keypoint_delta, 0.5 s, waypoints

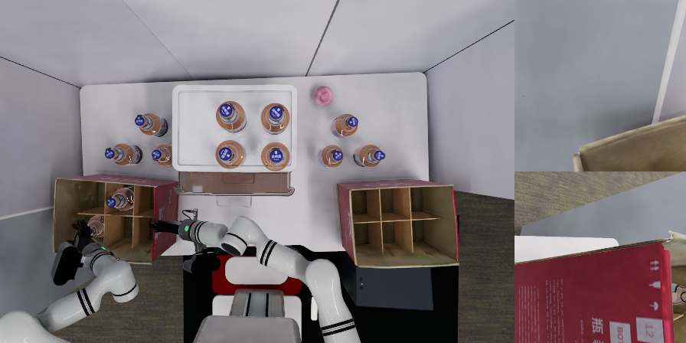R -320 1145 -179, -76 64 0, -64 -76 4, 23. L -551 1126 -209, -68 70 21, 29 0 96, 44. Camera 1400, -3 100 -2, 100 3 0

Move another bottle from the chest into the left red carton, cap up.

R500500500485483501514517499 L571437609542492550505501558
